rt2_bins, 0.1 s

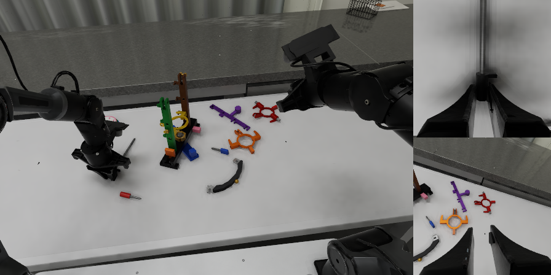R 273 -243 254, 79 9 -61, 27 -94 22, 16. L 309 199 15, 9 -1 -100, -33 -94 -2, 13. Camera -172 -31 582, 72 -4 -70, -9 -99 -4

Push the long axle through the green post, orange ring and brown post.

0 132 130 130 118 119 135 215 128 128 128 128 128 128 255
